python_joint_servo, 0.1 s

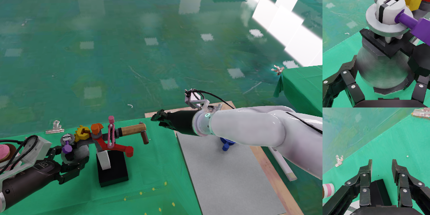R joints 89 -52 -86 60 88 25 -45, 645 -168 181, 62 36 -70, -28 -73 -62, 34. L joints -69 45 82 -71 -162 -8 -169, 563 109 174, 64 -55 -54, -64 -77 2, 80. Camera 220 -48 763, 63 -19 -75, -20 -98 7
right.servo_j([1.561, -0.907, -1.505, 1.046, 1.532, 0.432, -0.780])
right.gripper.move(0.034)
left.servo_j([-1.208, 0.790, 1.424, -1.234, -2.825, -0.147, -2.951])
left.gripper.move(0.080)

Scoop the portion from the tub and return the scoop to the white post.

left.servo_j([-1.270, 0.753, 1.481, -1.308, -2.838, -0.108, -2.989])
left.gripper.move(0.066)
